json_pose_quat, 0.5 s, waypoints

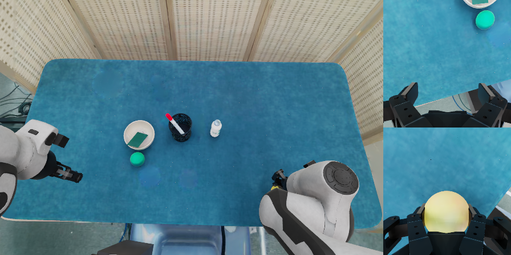R 349 -280 89, -1 0 -100, -80 -60 1, 52. L 300 384 237, 0 0 -100, -21 -98 0, 85. Camera 244 6 876, 35 6 -93, 14 -99 -1
{"right": {"position": [0.349, -0.280, 0.089], "rotation": [0.005, 0.895, -0.446, -0.004], "gripper": 0.052}, "left": {"position": [0.300, 0.384, 0.237], "rotation": [0.000, 0.994, -0.106, 0.002], "gripper": 0.085}}

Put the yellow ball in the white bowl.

{"right": {"position": [0.403, -0.102, 0.154], "rotation": [0.001, 0.912, -0.410, 0.000], "gripper": 0.012}, "left": {"rotation": [0.000, 0.994, -0.105, 0.002]}}
